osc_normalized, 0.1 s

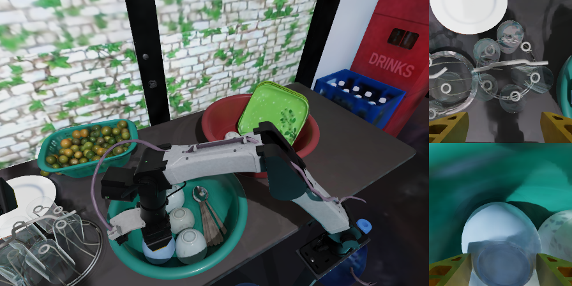R 235 122 80, -1 19 -98, 100 1 -1, 50. L 273 359 314, 46 1 -89, 3 -100 0, 57. Camera -87 117 651, 65 -36 -67, -48 -88 0

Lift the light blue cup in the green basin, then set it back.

[-0.003, -0.004, 0.043, 0.000, 0.000, 0.000, 0.82, 0.000, 0.000, 0.000, 0.000, 0.000, 0.000, -0.20]
